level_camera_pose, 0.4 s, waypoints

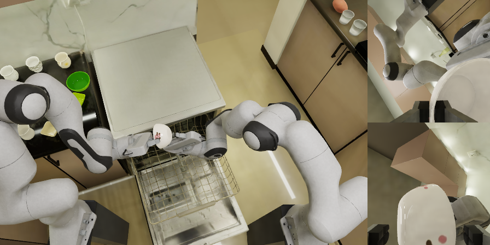R -70 1107 479, -72 -69 -2, -69 72 2, 78. L -117 1038 441, 97 -18 16, 3 76 65, 5. Camera 1207, -1 89 45, 100 1 0
R483777370428431498431572502078 L471760360597482516503576565005

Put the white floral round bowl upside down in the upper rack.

R482776369425434498434575499078 L471759360597482515504576565000
